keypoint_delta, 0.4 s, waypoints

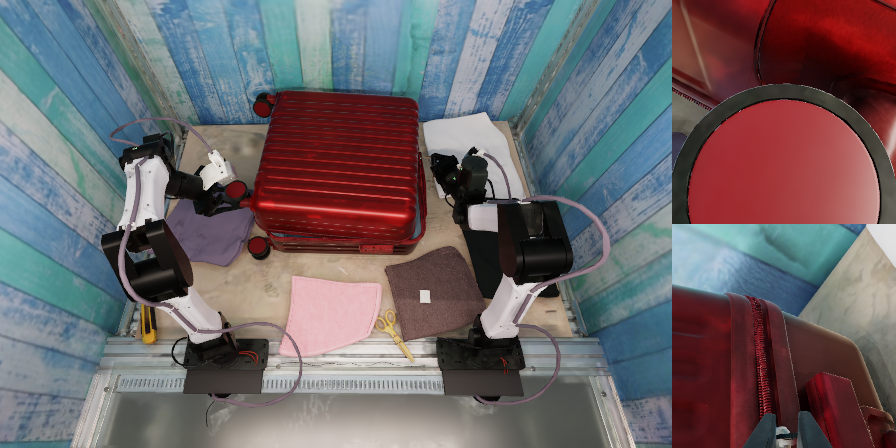R 260 806 667, -25 28 93, 48 87 -13, 8. L -272 752 508, 63 74 23, 37 -3 -93, 54. Camera 947, -2 87 50, 100 2 0

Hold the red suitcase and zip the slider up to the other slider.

R494504467526520501517505499 L478500542485505525506501475
